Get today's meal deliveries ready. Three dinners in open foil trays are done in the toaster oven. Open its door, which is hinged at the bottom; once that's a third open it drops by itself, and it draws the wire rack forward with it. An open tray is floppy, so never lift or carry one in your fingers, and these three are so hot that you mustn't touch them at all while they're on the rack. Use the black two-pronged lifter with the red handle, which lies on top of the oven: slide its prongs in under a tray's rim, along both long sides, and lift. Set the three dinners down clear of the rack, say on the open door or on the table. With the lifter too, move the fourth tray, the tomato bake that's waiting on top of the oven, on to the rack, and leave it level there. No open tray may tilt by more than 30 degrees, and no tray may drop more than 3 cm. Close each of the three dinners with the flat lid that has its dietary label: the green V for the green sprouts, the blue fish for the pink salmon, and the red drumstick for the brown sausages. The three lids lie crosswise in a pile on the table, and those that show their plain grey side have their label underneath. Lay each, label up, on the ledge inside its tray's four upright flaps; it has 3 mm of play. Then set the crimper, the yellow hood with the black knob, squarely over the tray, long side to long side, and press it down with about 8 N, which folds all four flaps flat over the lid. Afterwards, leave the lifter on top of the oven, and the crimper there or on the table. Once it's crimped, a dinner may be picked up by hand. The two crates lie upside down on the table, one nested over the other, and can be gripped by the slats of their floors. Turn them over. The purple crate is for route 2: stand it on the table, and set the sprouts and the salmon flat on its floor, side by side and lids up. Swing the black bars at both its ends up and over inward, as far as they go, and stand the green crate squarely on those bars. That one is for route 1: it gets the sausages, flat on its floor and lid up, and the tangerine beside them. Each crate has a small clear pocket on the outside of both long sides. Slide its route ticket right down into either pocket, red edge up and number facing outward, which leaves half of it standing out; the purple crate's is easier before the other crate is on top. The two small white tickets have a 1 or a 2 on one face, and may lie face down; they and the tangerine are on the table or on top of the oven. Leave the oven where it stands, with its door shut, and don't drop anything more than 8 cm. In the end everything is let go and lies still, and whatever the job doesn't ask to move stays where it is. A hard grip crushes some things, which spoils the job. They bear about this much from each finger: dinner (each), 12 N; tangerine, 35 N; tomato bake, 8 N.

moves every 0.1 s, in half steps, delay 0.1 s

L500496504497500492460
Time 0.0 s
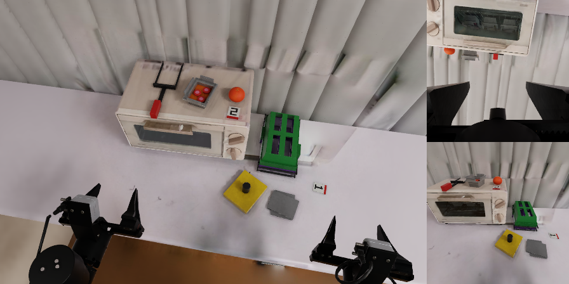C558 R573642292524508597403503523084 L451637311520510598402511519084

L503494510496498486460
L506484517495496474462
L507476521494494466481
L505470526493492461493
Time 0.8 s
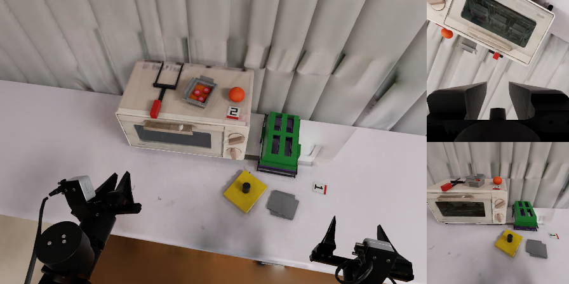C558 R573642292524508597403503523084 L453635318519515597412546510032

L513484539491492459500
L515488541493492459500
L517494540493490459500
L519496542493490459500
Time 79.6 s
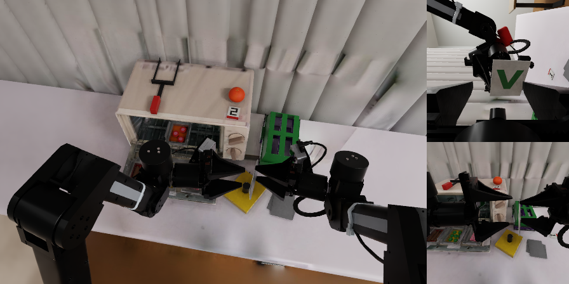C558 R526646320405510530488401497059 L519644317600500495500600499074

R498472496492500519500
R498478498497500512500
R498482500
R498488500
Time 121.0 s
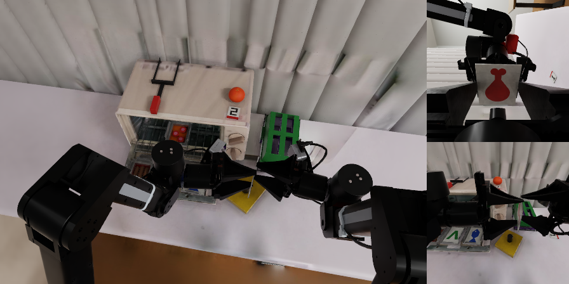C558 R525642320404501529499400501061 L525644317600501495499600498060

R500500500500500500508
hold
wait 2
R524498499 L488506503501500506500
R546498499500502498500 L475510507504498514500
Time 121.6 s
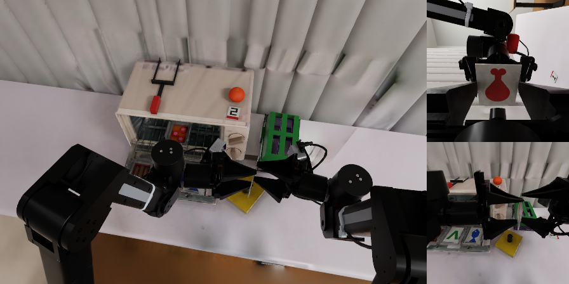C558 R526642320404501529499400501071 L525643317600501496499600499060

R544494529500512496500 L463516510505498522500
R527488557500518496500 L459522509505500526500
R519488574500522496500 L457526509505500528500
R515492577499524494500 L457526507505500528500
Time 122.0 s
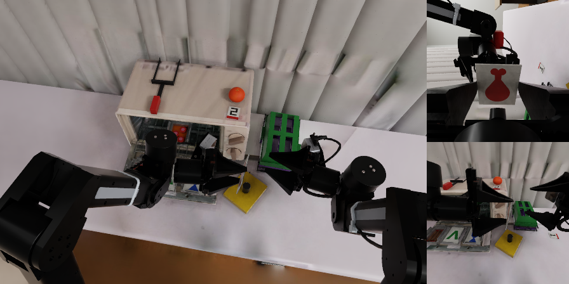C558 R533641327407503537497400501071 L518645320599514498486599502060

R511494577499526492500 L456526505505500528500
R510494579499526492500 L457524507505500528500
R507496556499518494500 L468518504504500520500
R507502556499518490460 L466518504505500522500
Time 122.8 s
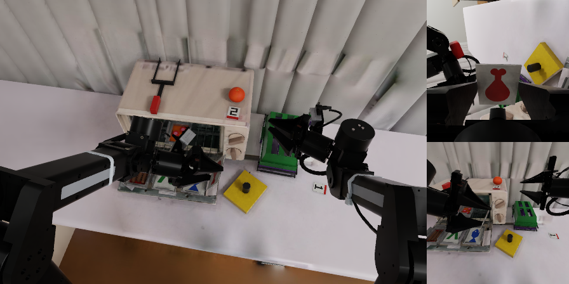C558 R536640353422515561484401504032 L503652324590544502456589508060

R512526547493516479500 L457518507505500526500
R511530539491514477500 L455520507505500528500
R514534547490516469500 L443522511506500534500
R516540548489518461500 L429526516509498541500
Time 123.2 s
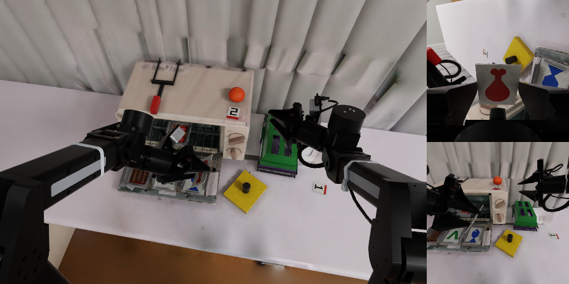C558 R538645363433530568470405511032 L493655327580560505440579511060

R517544538487514459500 L427526515509498541500
R517546524485510457500 L427526515507498541500
R520546518483506458500 L427526515507498541500
R519546510483504458500 L427526515507498541500
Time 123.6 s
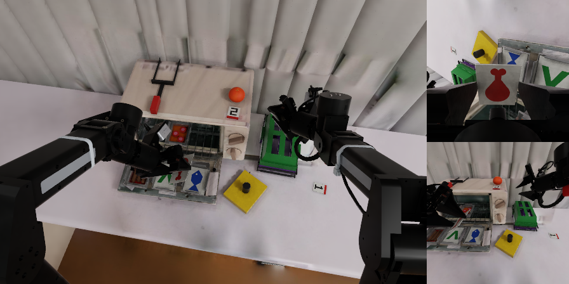C558 R540652370449550569448417521032 L480660331561578511421560514060

R519546504483502458500 L427526515507498541500
R518542498483498458500 L427524517507498541500
R520538496481496458500 L427524517507498541500
R521536489481494458500 L425524515507496541500
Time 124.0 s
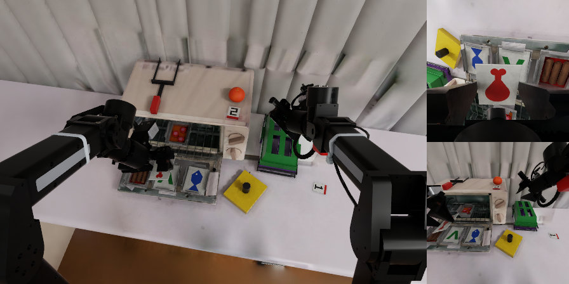C558 R543659371464569563429436529032 L467664335538591517408536516060

R520536485481494458500 L425524515509496541500
R520534480479492458500 L427528517509496541500
R519530478479490462500 L434528518508498537500
R516520482485492476500 L455520513505498526500
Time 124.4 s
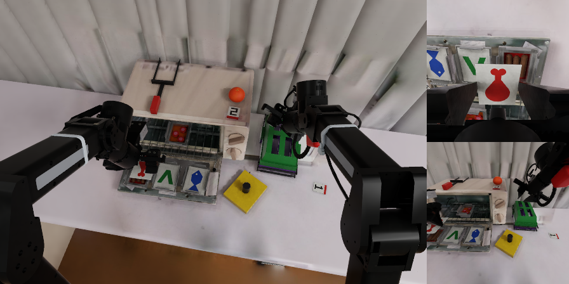C558 R546665369480582553414460530032 L453669338513596523402510515060

R516518484487494477500 L477526507502498514500
R514518484487494477500 L490532501
R514516484487494475500 L492536499
R509512487490494483500 L494522503
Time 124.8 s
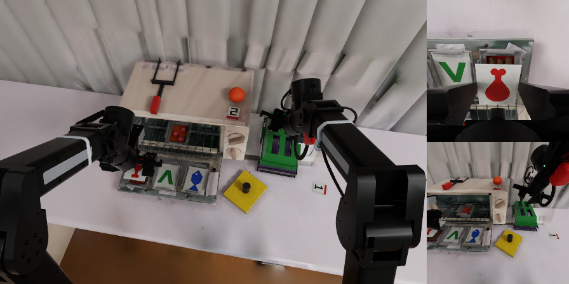C558 R549668366491589545407476529032 L449674339505597525401501515060

R509512489490494483500 L496510502
R511512489490494483500
R512514486490496481500
R510512487490496481500
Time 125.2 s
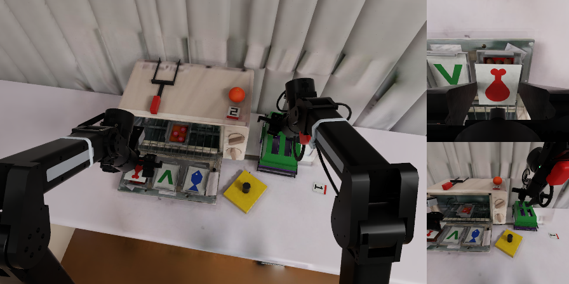C558 R550670363498592540404487525032 L448676340505597525401501515060

R510512487490496481500
R510512487490494483500
R511510489492496487500
R507506495495500493500
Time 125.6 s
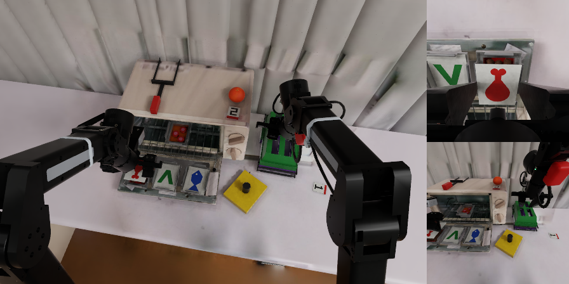C558 R552672361506593535402498522032 L448676339505597525401501515060

R504502498
hold
hold
hold
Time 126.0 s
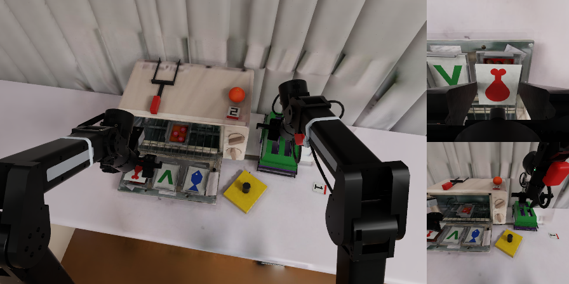C558 R552672361508594534402500521032 L448676339505597525401501515060

hold
hold
L500504496
L499508492500498502500
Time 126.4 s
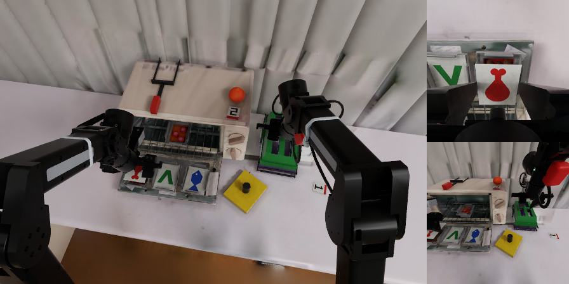C558 R552672361508594534402501521032 L448676339505597524401501515060

L500506496
hold
L503496506
L502496504
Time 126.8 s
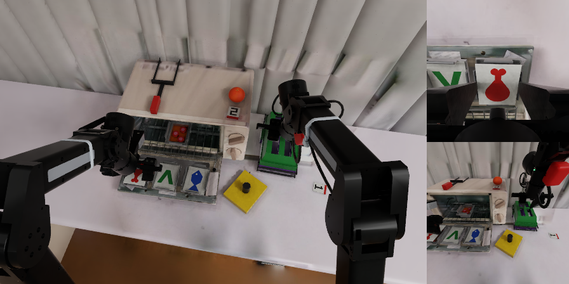C558 R552672361508594534402501522032 L448678338504597524401500514060

L502496504
L502498504
hold
hold
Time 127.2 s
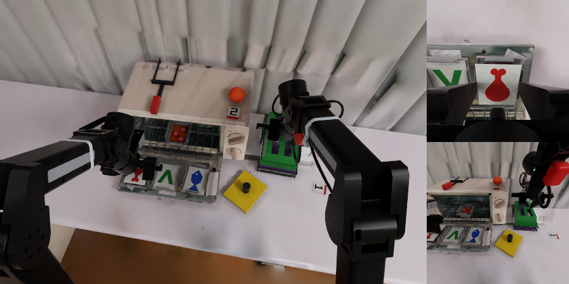C558 R552672361508594534402501522032 L448677338504597525401500514060

hold
hold
L500500500502500500514
hold
L500500500500500500496
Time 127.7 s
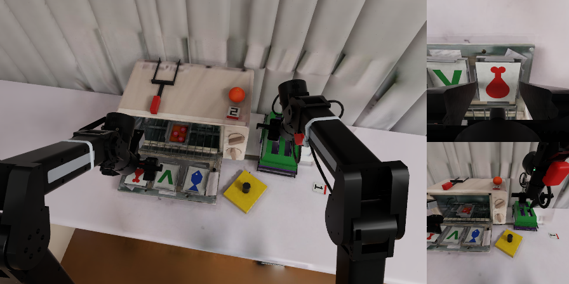C558 R552672361508594534402501522032 L448677338504597525401500514067

L500500500500500500491
L500500500500500500495
hold
hold
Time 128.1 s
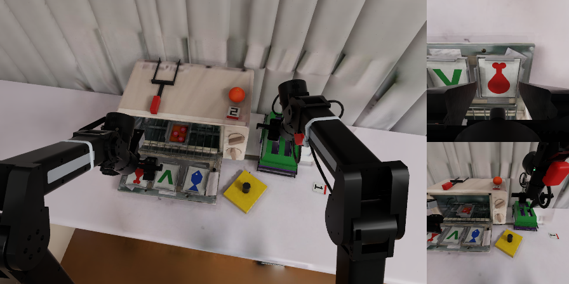C558 R552672361508594534402501522032 L448677338504597525401500514062

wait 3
R501512506 L500488500
R501520510 L500478498
R501522510 L500474500
R501514510 L500480500
R501510510 L500484498
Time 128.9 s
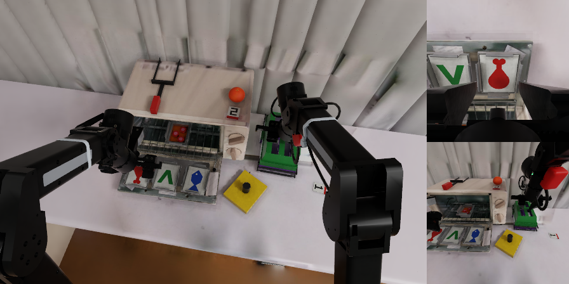C558 R552676361509594533402501522032 L448674338504597526401500514062

R501510508 L500482498
R503510508 L500482500
R503510508 L500482500
R503506506 L500488500
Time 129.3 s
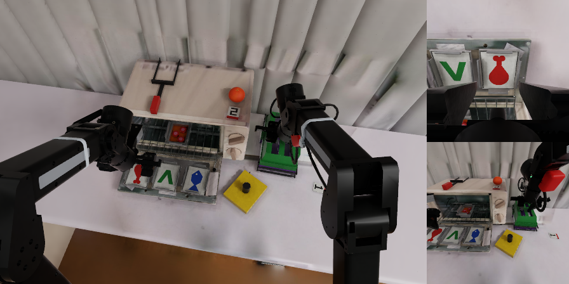C558 R552678363508594533402501522032 L448671338504597525401500514062

R502502504 L500494500
R502500504
R502500504
R502500504
hold
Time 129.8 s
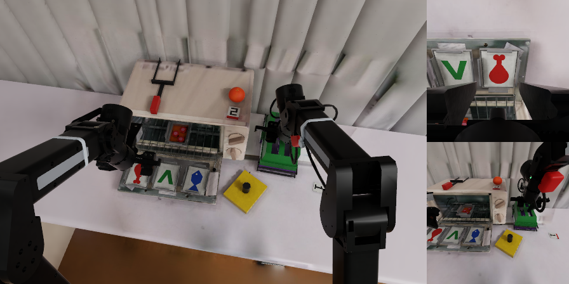C558 R552678363509594533402501522032 L448670338504597525401500514062

hold
R500500500502498500468
R500500500502498500468
R500500498500498500482
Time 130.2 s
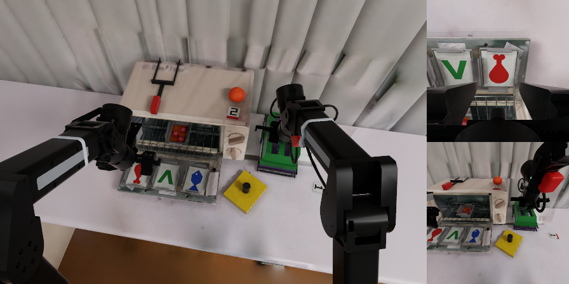C558 R553678363509594534402501522017 L448670338504597525401500514062

R500500498500500500485
R500500498500500500485
R500500498500500500485
hold
hold
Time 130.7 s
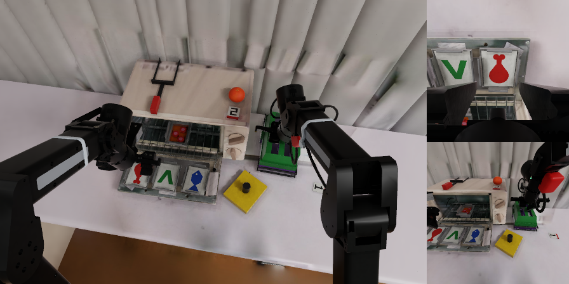C558 R553678363509594534402501522016 L448670338504597525401500514062

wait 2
R500484500 L514496486500506500492
R500466500 L531492474500512500492
R500454500 L548490462500516498491
R498446504 L555490455500518498495
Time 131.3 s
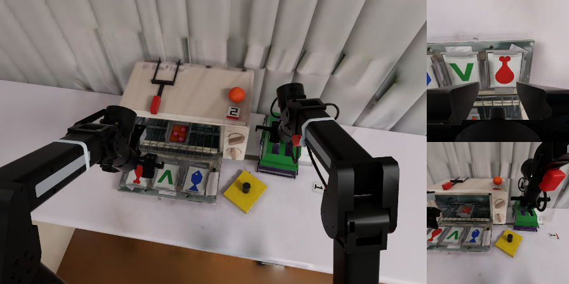C558 R553676362509594533402502521016 L452668335505597526402500519054

R499454506 L548492460500516498500
R500458504 L552494464500516498500
R500458504 L558496465502518500500
R500454504 L564496462502518500500
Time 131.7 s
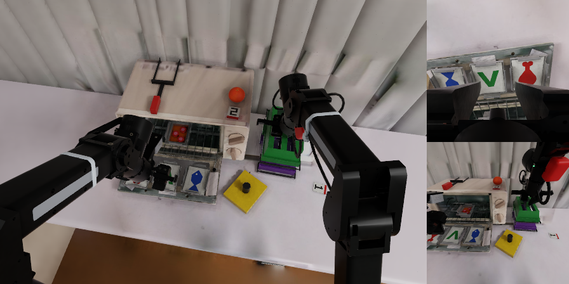C558 R553669362509594533402502522016 L463667328509596525405501530051

R499468506 L565500468502516500500
R498482504 L568502476502516498500
R498492504 L568504478502516498500
R499492506 L571508485502516498500
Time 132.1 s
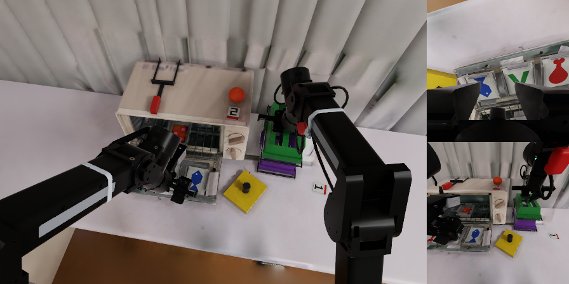C558 R553665362509594533402502522016 L476666322513596525409501542051

R499492506 L573510491502514500500
R499492506 L572510495502514500500
R499494506 L570514500504512500500
R498494504 L571518506504512498500
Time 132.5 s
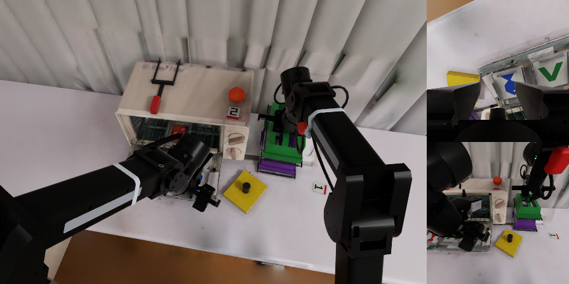C558 R553665363509594533402501522016 L490668319515596524414501552051

R500496504 L572518510502512498500
L570522516502510498500
L569526520502508500500
L565526520502508500500
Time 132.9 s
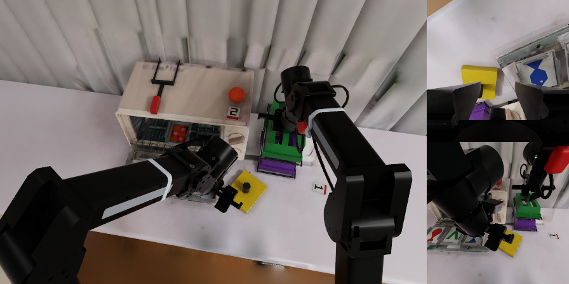C558 R553664363509594534402501522016 L504672321518596523419501558051

L559526523502508500500
L551524522
L543522519502504500500
L534518516
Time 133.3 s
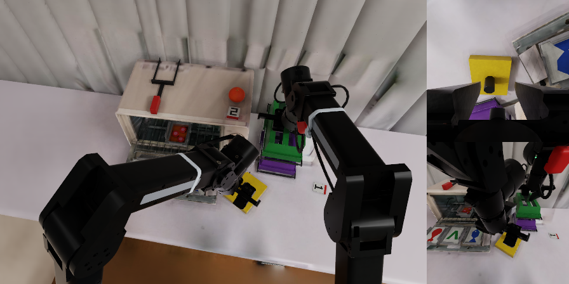C558 R553664363509594534402501522016 L515676325519595523422501562051

L526516513500502500500
L520514512
L515512508500502500500
L513512505
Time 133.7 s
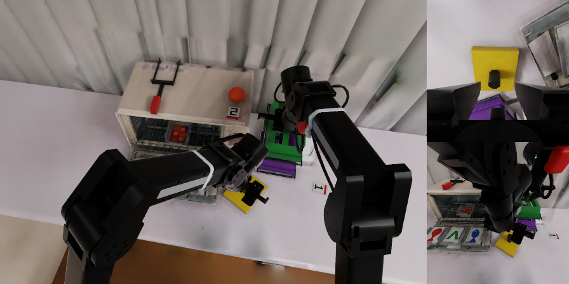C558 R553664363509594534402501522016 L520679328520595524422501563051

L513512505
L513512507500502500500
L513512507
L511512505
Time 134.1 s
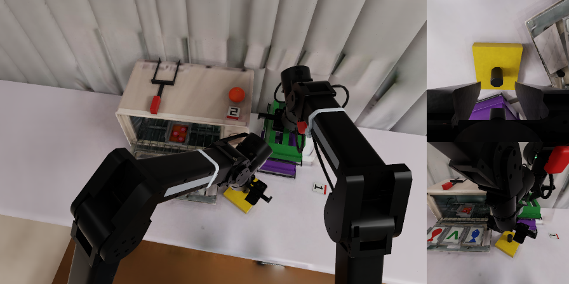C558 R553664363509594534402501522016 L522680329520595524423501563051

L506508501
L502506500
L502506500
L500506498
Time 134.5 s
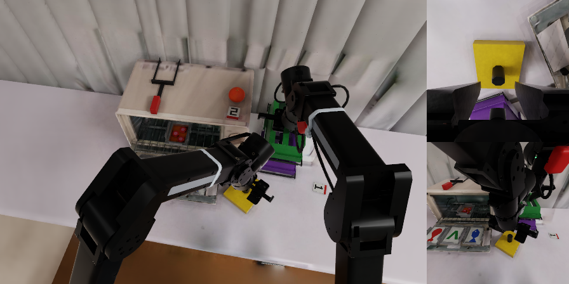C558 R553664363509594534402501522016 L523680330521595524423501564051

L500506498
L500506498
L500506498
hold
hold
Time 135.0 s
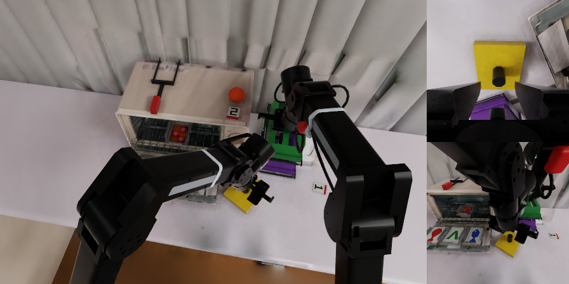C558 R553664363509594534402501522016 L523681329520595523423501564051

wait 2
R520500498 L503518506
R542502497 L507536511500502500500
R568502494 L508538513
R578504493 L506526513
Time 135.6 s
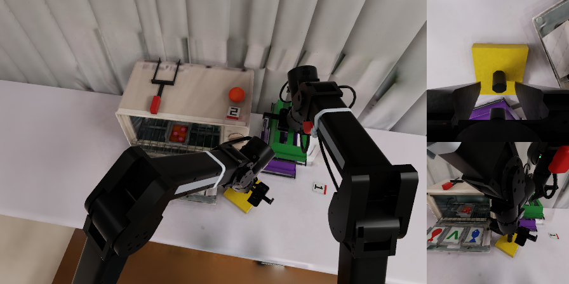C558 R558664363508594534402501522016 L524686330519595523423501564051

R572504493 L508518513
R570506494 L505510509502502500492
R570504494 L503504506502502500492
R572504493 L500498504502500498484
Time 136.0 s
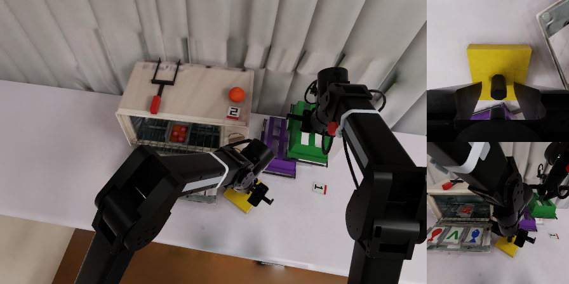C558 R573665362509594534403501523016 L525689331520595523423500564045

R546504495 L500498504500500498484
R538522497 L500498502500500500484
R540542497 L500496502500500500484
R540546495 L498500500500500500484
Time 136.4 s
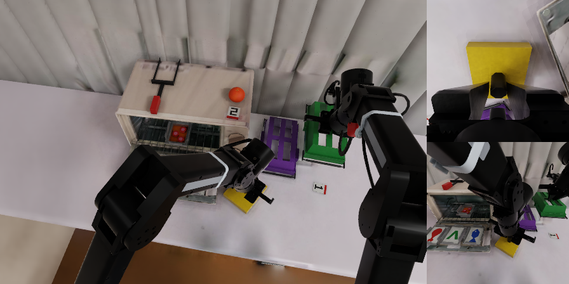C558 R583666362509593535403501522016 L525689332520595524423500564024

R528552495 L498500498500500500486
R506550499 L498500498500500500492
R494552501 L498500500498500500492
R492544499 L500500500500500500492
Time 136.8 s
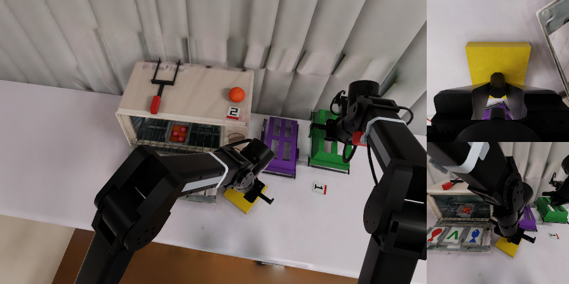C558 R589674361509593534403501523016 L525689332520595524423500564022

R494530501
R496524500
R496526498
R496528497
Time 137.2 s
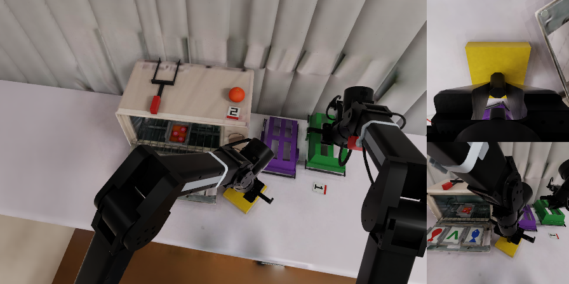C558 R588678361509593535403501522016 L525689332520595524423500564022

R496526497
R496524497
R496526497
R496522497
